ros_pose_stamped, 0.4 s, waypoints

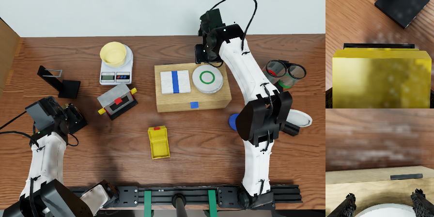R 525 -117 143, 38 1 -93, 6 -100 1, 49. L 288 436 102, 49 34 -80, 59 -81 1, 72. Camera 64 34 799, 35 3 -94, 1 -100 -3
right_pose: {position: {x: 0.5246, y: -0.1171, z: 0.1431}, orientation: {x: 0.981, y: 0.029, z: 0.192, w: 0.002}}
right_gripper: {position: 0.0490}
left_pose: {position: {x: 0.2882, y: 0.4357, z: 0.1025}, orientation: {x: -0.902, y: -0.295, z: -0.301, w: 0.092}}
left_gripper: {position: 0.0718}

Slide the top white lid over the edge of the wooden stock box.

right_pose: {position: {x: 0.5187, y: -0.1182, z: 0.1238}, orientation: {x: 0.985, y: 0.038, z: 0.167, w: -0.005}}
right_gripper: {position: 0.0502}
left_pose: {position: {x: 0.2873, y: 0.4360, z: 0.0787}, orientation: {x: -0.914, y: -0.297, z: -0.263, w: 0.086}}
left_gripper: {position: 0.0681}
